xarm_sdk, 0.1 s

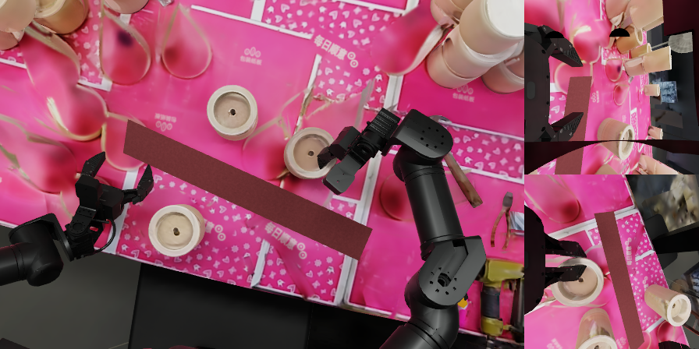R 460 -214 124, -25 18 -95, 50 86 3, 20. L 406 271 99, 77 -9 -63, -11 -99 0, 108. Camera 364 -69 1352, 4 1 -100, 17 -99 0
right.set_servo_cartesian([460.3, -214.2, 124.5, 178.2, -17.8, 150.5])
right.set_gripper_position(161)
left.set_servo_cartesian([405.6, 271.1, 98.6, -180.0, -51.0, -6.6])
left.set_gripper_position(850)

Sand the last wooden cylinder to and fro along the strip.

right.set_servo_cartesian([462.5, -209.1, 126.5, 177.4, -17.8, 150.5])
right.set_gripper_position(0)
left.set_servo_cartesian([405.6, 271.1, 98.5, -180.0, -51.0, -6.5])
